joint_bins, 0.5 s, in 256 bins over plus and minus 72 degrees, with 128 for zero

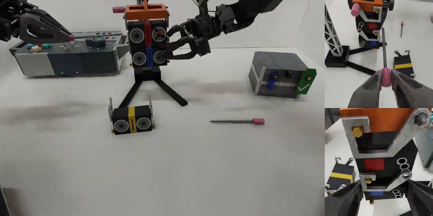R joints 14 35 16 -100 -70 41, 364 7 132, -16 92 -35, 99 17 0, 54. L joints 20 6 45 114 -76 -38, 298 207 191, 17 -89 -43, -99 -17 -4, 11. Camera -108 0 315, 79 2 -61, 1 -100 -2

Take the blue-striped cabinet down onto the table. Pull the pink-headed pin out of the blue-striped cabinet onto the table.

128 126 128 128 128 130 47 119 125 129 123 134 125 12
